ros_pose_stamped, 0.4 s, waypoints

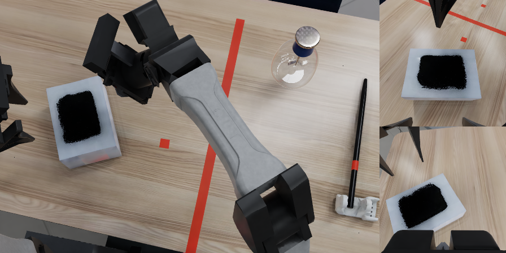R 351 173 121, -6 71 -70, 100 -1 -9, 0. L 263 344 114, 33 -64 -70, -89 -46 1, 74. Camera 73 -13 910, 29 6 -96, 20 -98 0
right_pose: {position: {x: 0.3515, y: 0.1728, z: 0.1212}, orientation: {x: -0.667, y: -0.637, z: -0.242, w: 0.302}}
right_gripper: {position: 0.0000}
left_pose: {position: {x: 0.2632, y: 0.3442, z: 0.1136}, orientation: {x: 0.789, y: -0.478, z: 0.329, w: 0.203}}
left_gripper: {position: 0.0740}

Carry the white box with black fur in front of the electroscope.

right_pose: {position: {x: 0.3403, y: 0.1759, z: 0.1023}, orientation: {x: -0.663, y: -0.649, z: -0.208, w: 0.311}}
left_pose: {position: {x: 0.2567, y: 0.3436, z: 0.1066}, orientation: {x: 0.787, y: -0.482, z: 0.316, w: 0.221}}
